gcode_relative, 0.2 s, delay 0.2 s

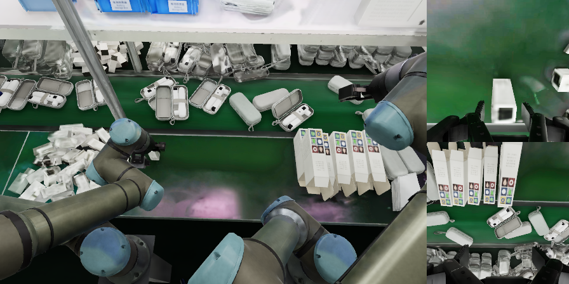R 372 -361 419, 48 -1 -88, -1 100 -1, 88. L 388 265 74, 34 0 -94, 1 100 0, 56. Camera -92 14 964, 50 1 -86, 3 -100 0

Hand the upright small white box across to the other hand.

T2 G91 G1 X0.0 Y0.0 Z0.0 A0.0 B0.0 C0.0 S0.0
